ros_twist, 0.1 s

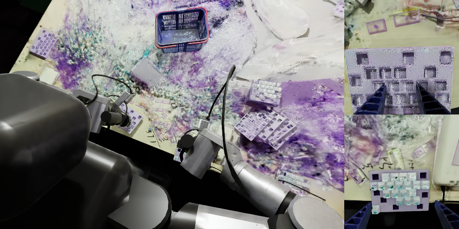R 202 -289 115, 17 1 -98, 9 -100 0, 86. L 216 59 32, 22 -5 -98, -22 -98 0, 41. Camera 125 -218 925, 20 9 -98, 38 -93 0

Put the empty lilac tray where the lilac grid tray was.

right_twist: {linear: {x: 0.000, y: 0.000, z: 0.000}, angular: {x: 0.00, y: 0.00, z: 0.00}}
right_gripper: {position: 0.086}
left_twist: {linear: {x: -0.004, y: -0.001, z: -0.001}, angular: {x: 0.00, y: 0.00, z: 0.00}}
left_gripper: {position: 0.030}
